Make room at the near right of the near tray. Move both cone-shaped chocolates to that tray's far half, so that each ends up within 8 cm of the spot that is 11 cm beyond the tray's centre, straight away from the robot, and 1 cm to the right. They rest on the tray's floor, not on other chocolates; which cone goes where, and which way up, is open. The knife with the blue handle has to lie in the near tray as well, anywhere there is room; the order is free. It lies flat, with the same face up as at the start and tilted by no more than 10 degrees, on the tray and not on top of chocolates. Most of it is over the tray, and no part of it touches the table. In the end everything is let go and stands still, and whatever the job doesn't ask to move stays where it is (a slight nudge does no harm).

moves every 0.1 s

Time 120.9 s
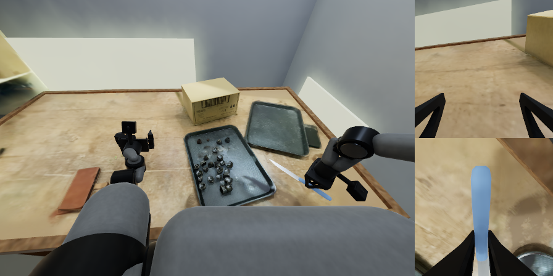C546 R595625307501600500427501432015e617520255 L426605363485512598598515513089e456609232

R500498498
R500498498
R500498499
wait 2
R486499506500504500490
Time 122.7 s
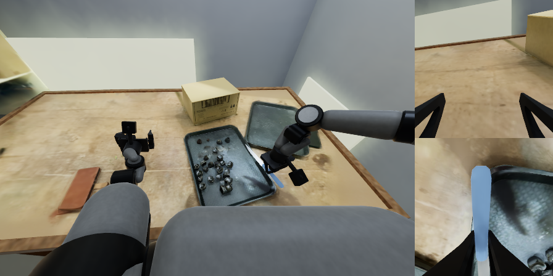C546 R562625322499600498408499461015e611531277 L426605363485512598598515513089e456609232

R475500517501508498490
R466499521502509499490
R476498514502505500490
R483504512501504499490
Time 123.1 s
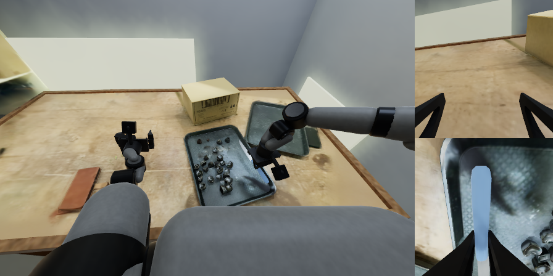C546 R552626328499600499405499470015e606533283 L426605363485512598598515513089e456609232

R485509512501506498490
R481511512501505499490
R484508506500503500490
R493511502
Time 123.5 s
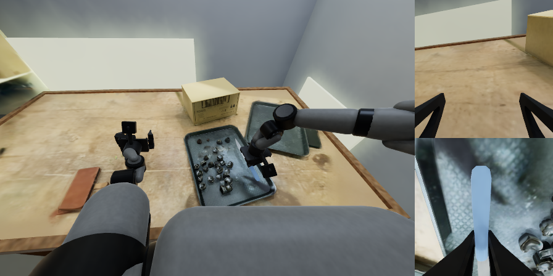C546 R546629331499600500403499476015e603536287 L426605363485512598598515513089e456609232

R500512501
R502513501
R500511502
R499509502
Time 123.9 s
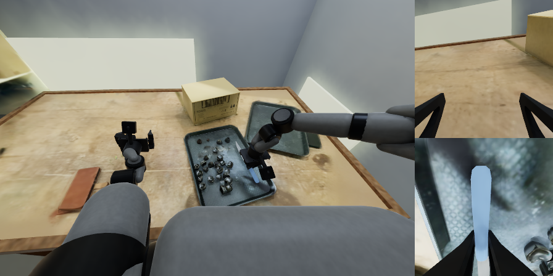C546 R546633331500600499403500477015e603539287 L426605363485512598598515513089e456609232

R499508501
R500509501
R500508501
R500505502501500500522
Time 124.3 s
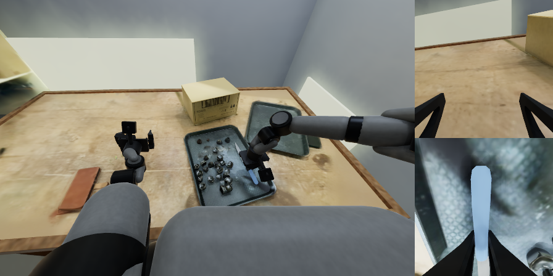C546 R546635331500600499403500477016e603541288 L426605363485512598598515513089e456609232

R500502502501500500522
R500501502501500499518
R500501502
R501501502
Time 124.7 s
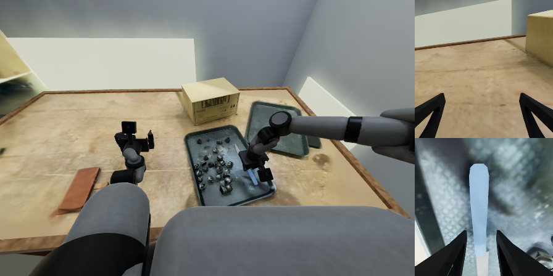C546 R546636331500600500403500477034e602541288 L426605363485512598598515513089e456609232

hold
R502501501
hold
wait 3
R500483500
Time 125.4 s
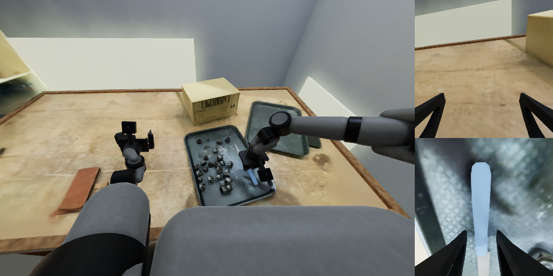C546 R546636332501600500403501477034e603540287 L426605363485512598598515513089e456609232

R500465499
R506453498500500501515
R515453498501500500515
R522458494501500500529
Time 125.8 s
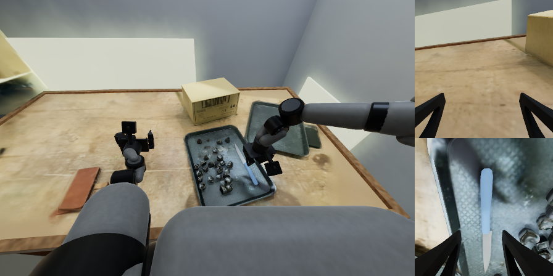C546 R549621330501600500403501476053e605531284 L426605363485512598598515513089e456609232

R522458492501500500522
R514473495500501500512
R505488499
R498497498
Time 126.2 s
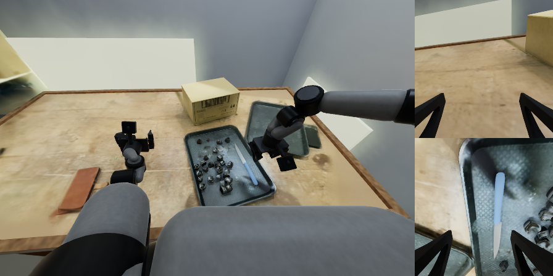C546 R554613329502600501403502477069e608524279 L426605363485512598598515513089e456609232

R497498498
R497497498
R497497498
R498498499
R499499499
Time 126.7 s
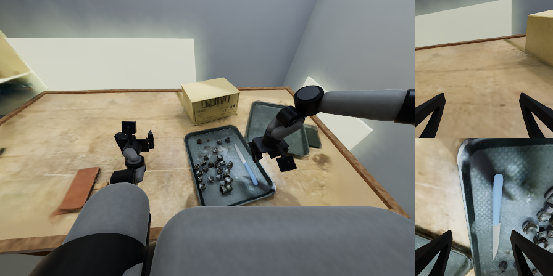C546 R554613328501600500403501477069e608524279 L426605363485512598598515513089e456609232

hold
hold
hold
hold
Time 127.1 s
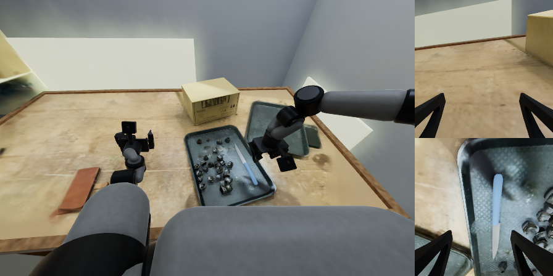C546 R554613328501600500403501477069e608524279 L426605363485512598598515513089e456609232

hold
hold
hold
hold
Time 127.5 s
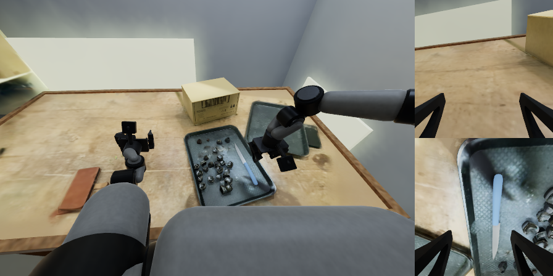C546 R554613328501600500403501477069e608524279 L426605363485512598598515513089e456609232

hold
hold
hold
hold
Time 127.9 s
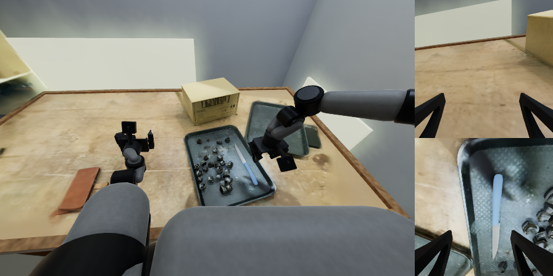C546 R554613328501600500403501477069e608524279 L426605363485512598598515513089e456609232

done
